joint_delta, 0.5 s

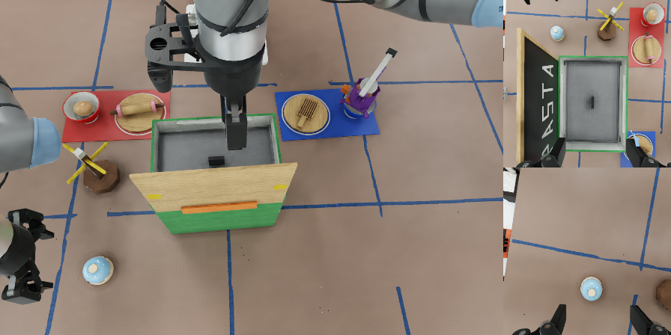R joints 62 -43 66 -86 128 118, 731 -341 170, 0 0 -100, -99 -15 0, 87. L joints -47 -160 -85 -61 -121 34, 556 10 358, 0 0 -100, -100 -3 0, 87. Camera 844 2 810, -41 7 -91, 6 100 4

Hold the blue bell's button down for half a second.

done
